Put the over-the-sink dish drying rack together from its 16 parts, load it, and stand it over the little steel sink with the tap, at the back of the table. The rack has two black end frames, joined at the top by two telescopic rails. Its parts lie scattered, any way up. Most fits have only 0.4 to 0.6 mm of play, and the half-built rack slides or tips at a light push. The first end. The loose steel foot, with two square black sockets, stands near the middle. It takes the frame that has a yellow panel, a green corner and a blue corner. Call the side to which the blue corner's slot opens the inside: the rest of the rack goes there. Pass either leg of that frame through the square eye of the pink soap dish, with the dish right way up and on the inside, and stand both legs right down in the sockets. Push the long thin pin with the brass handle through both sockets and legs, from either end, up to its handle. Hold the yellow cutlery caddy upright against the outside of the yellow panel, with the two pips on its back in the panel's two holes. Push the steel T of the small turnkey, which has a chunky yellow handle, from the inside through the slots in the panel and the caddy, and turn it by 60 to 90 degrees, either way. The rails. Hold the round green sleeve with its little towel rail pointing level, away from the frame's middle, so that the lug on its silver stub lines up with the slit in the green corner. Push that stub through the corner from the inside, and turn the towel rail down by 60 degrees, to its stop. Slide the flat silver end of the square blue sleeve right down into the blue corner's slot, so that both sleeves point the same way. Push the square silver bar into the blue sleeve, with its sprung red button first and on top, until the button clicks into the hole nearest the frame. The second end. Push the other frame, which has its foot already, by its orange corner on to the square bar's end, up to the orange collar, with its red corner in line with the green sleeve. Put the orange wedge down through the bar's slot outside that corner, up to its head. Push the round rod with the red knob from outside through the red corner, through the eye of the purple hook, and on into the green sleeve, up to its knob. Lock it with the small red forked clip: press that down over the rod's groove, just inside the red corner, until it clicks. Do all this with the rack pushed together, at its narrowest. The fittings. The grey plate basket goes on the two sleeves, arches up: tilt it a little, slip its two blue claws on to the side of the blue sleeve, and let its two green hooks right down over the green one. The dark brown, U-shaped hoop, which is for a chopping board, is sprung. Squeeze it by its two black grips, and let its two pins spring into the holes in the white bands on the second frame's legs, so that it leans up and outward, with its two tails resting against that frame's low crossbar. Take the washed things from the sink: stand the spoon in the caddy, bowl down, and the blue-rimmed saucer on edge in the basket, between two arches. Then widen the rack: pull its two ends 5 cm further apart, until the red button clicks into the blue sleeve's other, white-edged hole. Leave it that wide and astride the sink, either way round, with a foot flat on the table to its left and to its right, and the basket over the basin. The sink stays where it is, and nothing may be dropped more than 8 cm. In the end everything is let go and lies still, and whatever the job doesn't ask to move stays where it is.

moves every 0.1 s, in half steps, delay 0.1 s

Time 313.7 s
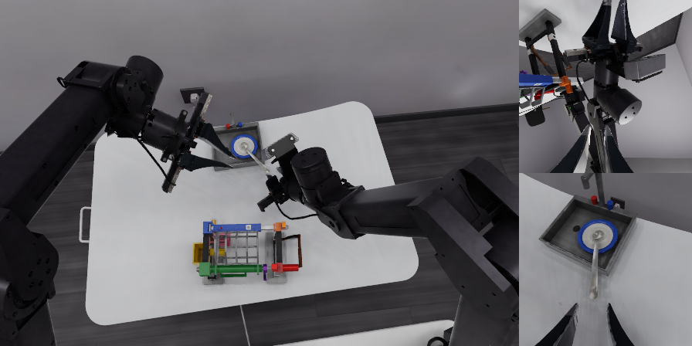C568 R507678321452569555580508560027 L491633308584550480538471588013

R491510508
R491510506
R491512506
R491512506
